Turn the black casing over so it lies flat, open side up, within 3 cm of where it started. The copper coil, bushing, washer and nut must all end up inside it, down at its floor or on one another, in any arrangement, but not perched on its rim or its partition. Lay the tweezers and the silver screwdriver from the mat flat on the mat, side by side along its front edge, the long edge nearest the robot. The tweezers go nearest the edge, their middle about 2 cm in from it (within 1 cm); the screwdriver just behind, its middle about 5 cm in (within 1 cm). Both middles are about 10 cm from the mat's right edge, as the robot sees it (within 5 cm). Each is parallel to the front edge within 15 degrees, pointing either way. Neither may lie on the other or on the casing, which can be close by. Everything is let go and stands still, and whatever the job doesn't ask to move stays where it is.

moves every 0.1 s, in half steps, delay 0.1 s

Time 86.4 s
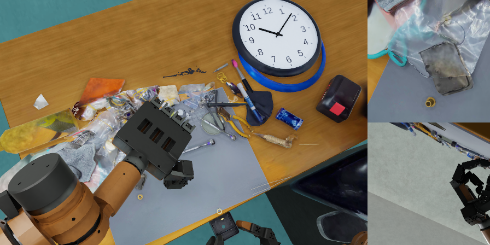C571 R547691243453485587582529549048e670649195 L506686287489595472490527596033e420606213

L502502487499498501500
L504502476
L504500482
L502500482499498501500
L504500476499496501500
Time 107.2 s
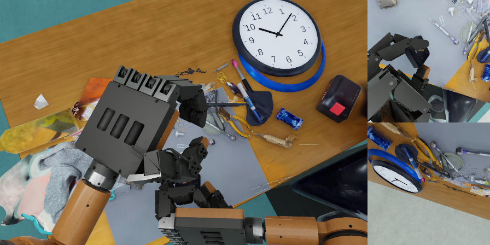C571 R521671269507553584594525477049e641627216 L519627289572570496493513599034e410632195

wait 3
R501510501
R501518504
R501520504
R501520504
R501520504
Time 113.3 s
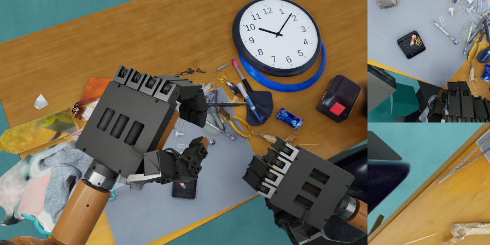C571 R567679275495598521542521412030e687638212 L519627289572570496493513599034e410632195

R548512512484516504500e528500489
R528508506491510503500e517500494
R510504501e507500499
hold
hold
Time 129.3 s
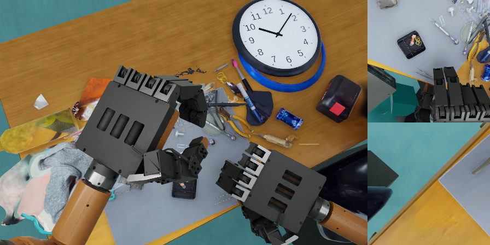C571 R550679269492599513546515412045e674637215 L519627289572570496493513599034e410632195

R501484501501500499536
R501482501500500500536
R500490500500500500512
R500498500
hold
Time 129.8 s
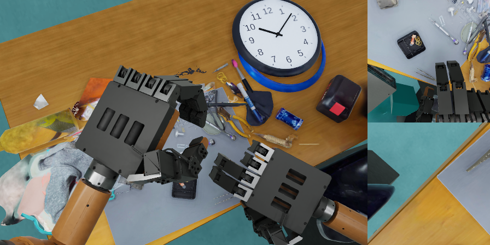C571 R550676269493599514546515412081e675633219 L519627289572570496493513599034e410632195

hold
hold
R496498510499504501500e492502500
R481492535494514503500e466498503
R466488562487526504500e435492508
R453488572480534505500e412484511
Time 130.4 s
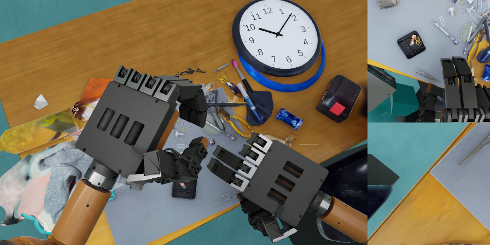C571 R546675277493599510535512407081e667631220 L519627289572570496493513599034e410632195

R449494565474538505500e397476506
R449504545470538501500e392468502
R453512518469534497500e395462496
R460514494470528493500e410464491
R469514483476520493500e431468490
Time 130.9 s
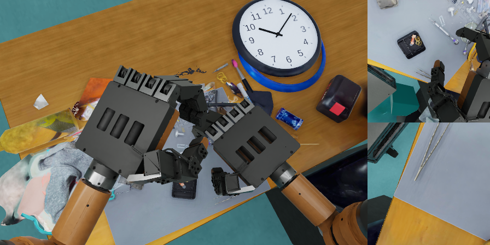C571 R535677286494599485502485401081e645625220 L519627289572570496493513599034e410632195

R480508483486510497500e459480493
R493502493e486494497
hold
hold
hold
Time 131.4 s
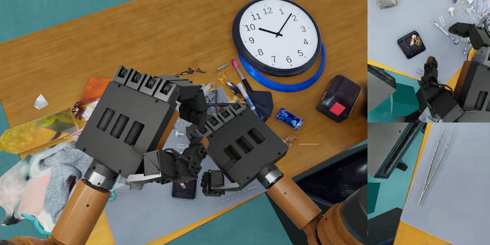C571 R532678284495598479498479402081e637622219 L519627289572570496493513599034e410632195

hold
R500512500
R500524500
R501528499
R501528499
R500516500
R499506499
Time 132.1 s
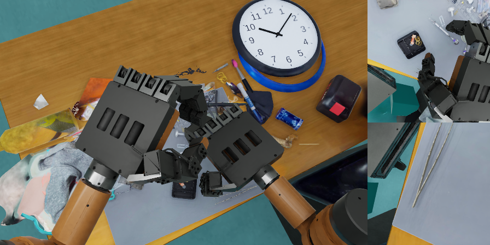C571 R532684284495598480498479402081e636623217 L519627289572570496493513599034e410632195

R503502489500506500500e502518484
R507502476499510501500e504528479
R506502475497508503500
R514502483
R520502486500502500500
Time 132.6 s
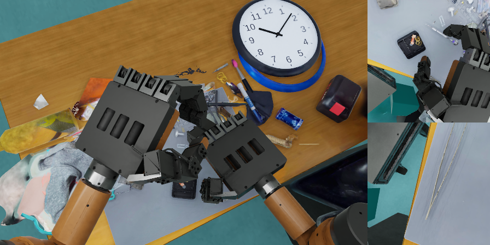C571 R534684280493598480493479403082e637627214 L519627289572570496493513599034e410632195

R524502487
R516502493
R517502492499502499500
R523500486
R523502486500502500500
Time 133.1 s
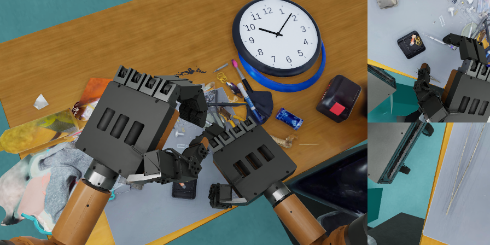C571 R540684277493598479491479403082e643631213 L519627289572570496493513599034e410632195

R514502492
R517502492
R523502489500502500500
R524502487
R514502492
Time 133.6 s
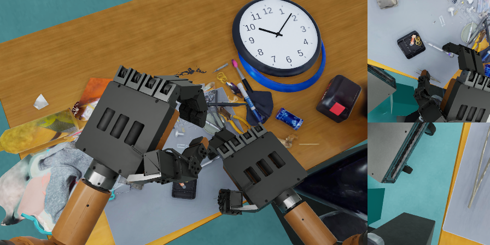C571 R545684274493598480490479403082e648635211 L519627289572570496493513599034e410632195

R510502487500504500500
R512502477500508500500
R510502476500508500500
R510502476500506500500e506504494
R512502475501506501500e507504496
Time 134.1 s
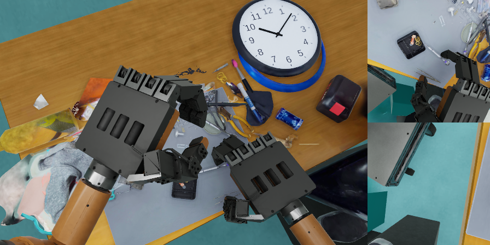C571 R548684269491598480484479404082e649638208 L519627289572570496493513599034e410632195

R510502479503506500500
R510502476500506500500
R512502475500508500500
R512502477500506500500
R510502476500506500500e504498504
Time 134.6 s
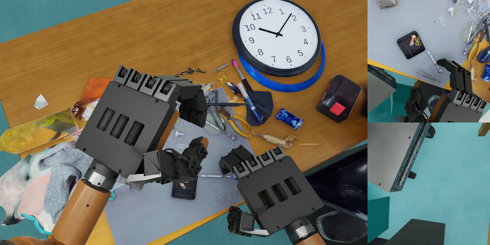C571 R551684263490598482478480405082e650640206 L519627289572570496493513599034e410632195

R512502475500508500500e501494507
R510500479
R504500490
hold
R500498503
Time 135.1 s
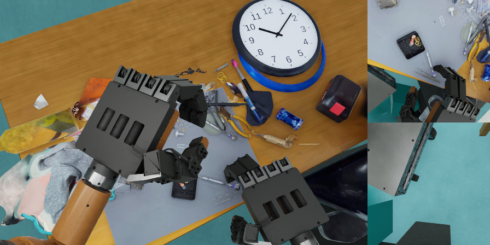C571 R553685259489598482475480405082e651639206 L519627289572570496493513599034e410632195

R499494504
R497484506
R497476506e494482523
R497472506e496482524
R499478504
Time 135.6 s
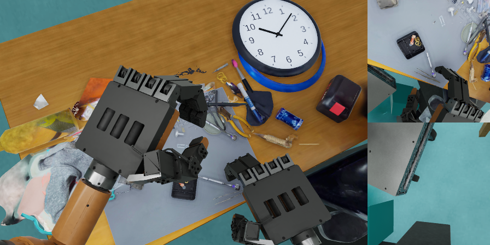C571 R552680261489598482475480405081e650637209 L519627289572570496493513599034e410632195

R501480501
R506476503
R504472504
R504472504
R506472503
